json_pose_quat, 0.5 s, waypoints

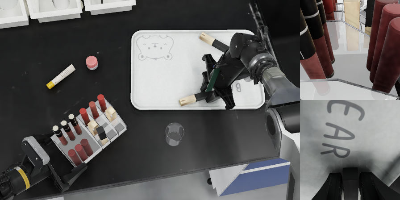R 416 -228 19, -5 30 -95, -98 -19 0, 16. L 312 167 27, 47 -78 -41, -85 -52 1, 93. Camera 0 8 968, 41 -7 -91, -17 -99 0
{"right": {"position": [0.416, -0.228, 0.019], "rotation": [0.100, -0.761, 0.630, 0.117], "gripper": 0.016}, "left": {"position": [0.312, 0.167, 0.027], "rotation": [0.267, 0.735, -0.408, 0.471], "gripper": 0.093}}

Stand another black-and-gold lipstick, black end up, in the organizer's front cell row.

{"right": {"position": [0.416, -0.228, 0.031], "rotation": [0.105, -0.762, 0.630, 0.110], "gripper": 0.001}, "left": {"rotation": [0.267, 0.735, -0.407, 0.471], "gripper": 0.086}}
